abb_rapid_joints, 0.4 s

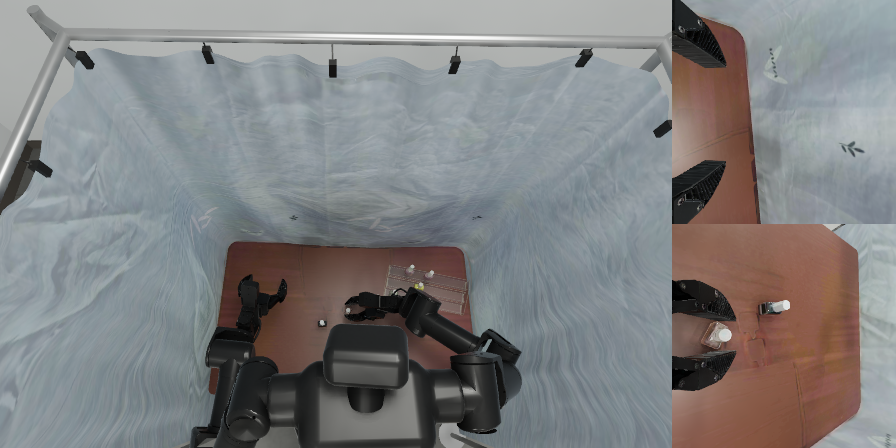R joints -13 -37 57 -96 -3 18 34, 284 3 64, 6 70 -71, 100 -8 0, 36. L joints 36 23 13 -135 24 39 -3, 377 288 226, 81 -15 -56, -18 -98 1, 105. Camera 28 54 1486, 40 -1 -92, -3 -100 0
T_ROB_R: MoveAbsJ [-12.9,-36.9,57.0,-96.2,-3.1,17.8,34.1], vmax, fine, tool0;
T_ROB_R: g_MoveTo 36.4;
T_ROB_L: MoveAbsJ [35.8,22.7,12.7,-134.9,23.8,39.0,-3.4], vmax, fine, tool0;
T_ROB_L: g_MoveTo 105.2;

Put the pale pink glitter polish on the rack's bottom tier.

T_ROB_R: MoveAbsJ [-13.0,-36.3,57.3,-94.7,-2.9,16.7,33.9], vmax, fine, tool0;
T_ROB_R: g_MoveTo 37.2;
